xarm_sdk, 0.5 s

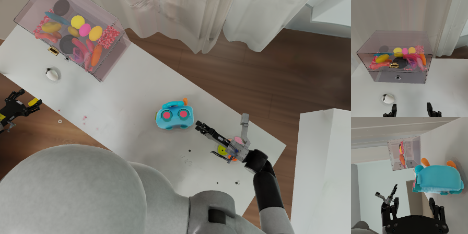R 245 -207 158, 45 88 -15, -16 -9 -98, 69. L 265 427 256, 75 -32 -57, -40 -92 0, 69. Camera 167 -120 1123, 11 1 -99, 12 -99 0
right.set_servo_cartesian([244.9, -207.2, 157.9, -98.6, 5.8, -27.7])
right.set_gripper_position(850)
left.set_servo_cartesian([265.3, 427.1, 256.5, -179.9, -54.9, -23.4])
left.set_gripper_position(850)

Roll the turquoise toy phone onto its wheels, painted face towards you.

right.set_servo_cartesian([232.8, -205.9, 144.5, -100.0, 11.4, -28.0])
